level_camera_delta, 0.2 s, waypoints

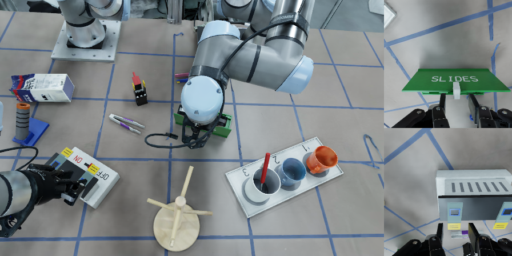R -242 622 205, 25 87 44, -87 0 50, 41. L 83 634 406, 12 90 42, -96 0 27, 36. Camera 772, 7 86 51, 100 -8 0

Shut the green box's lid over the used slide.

R500500500500500500499 L500508501500500500501
